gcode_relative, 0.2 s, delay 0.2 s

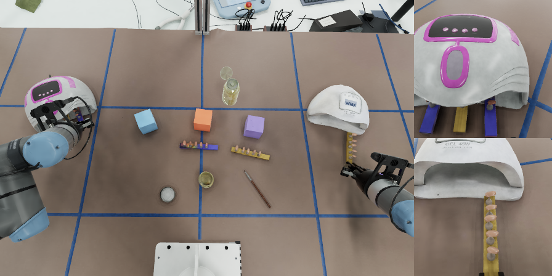R 367 -528 38, 58 -14 -80, -23 -97 0, 17. L 497 425 64, 53 28 -80, 47 -88 0, 38. Camera 187 -15 796, 35 -2 -94, 0 -100 2

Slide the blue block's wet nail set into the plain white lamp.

T1 G91 G1 X31.5 Y-7.2 Z-0.2 A0.0 B0.0 C0.0 S0.0
T2 G91 G1 X0.0 Y0.0 Z0.0 A0.0 B0.0 C0.0 S37.8
